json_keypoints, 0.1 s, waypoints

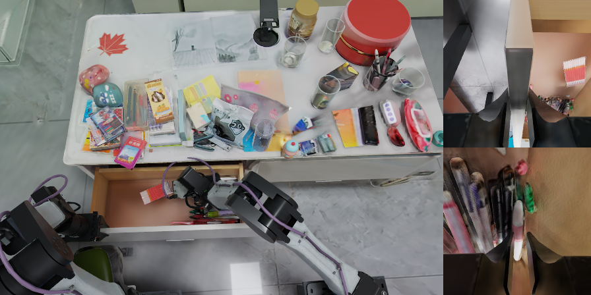R 382 57 288, 50 8 -86, 86 5 50, 15. L 212 395 395, 0 -1 -100, 100 -3 0, 17. Camera 56 51 1362, 39 -2 -92, -6 -100 0
{"right": {"points": [322.8, 47.5, 392.0, 367.3, 55.8, 279.5, 397.7, 57.6, 297.1]}, "left": {"points": [211.7, 395.8, 514.7, 230.5, 394.3, 394.8, 193.6, 395.3, 394.6]}}

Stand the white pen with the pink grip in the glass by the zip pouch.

{"right": {"points": [324.1, 50.2, 386.0, 369.4, 57.8, 273.8, 399.3, 60.1, 291.4]}, "left": {"points": [209.8, 396.6, 515.6, 219.8, 394.5, 395.6, 199.8, 395.2, 395.6]}}
